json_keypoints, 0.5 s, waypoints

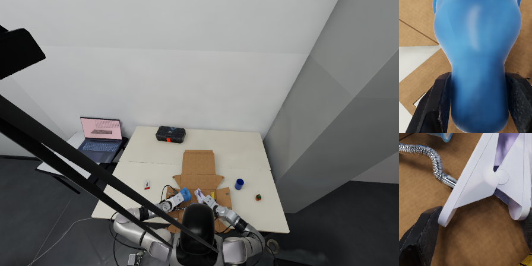R 259 -26 18, 43 66 -61, 82 -58 -5, 70. L 263 141 60, 57 -33 -75, -76 -57 -32, 45. Camera -79 -15 1034, 69 4 -72, 5 -100 0
{"right": {"points": [207.6, -105.0, 92.1, 222.5, 0.2, 20.4, 296.2, -51.7, 16.3]}, "left": {"points": [194.8, 179.9, 151.0, 238.5, 122.1, 49.9, 287.8, 159.2, 71.0]}}

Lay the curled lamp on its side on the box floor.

{"right": {"points": [207.7, -104.7, 92.4, 218.8, 4.5, 21.9, 302.3, -54.4, 18.0]}, "left": {"points": [191.3, 180.5, 147.6, 223.2, 117.5, 41.4, 289.6, 166.4, 67.6]}}
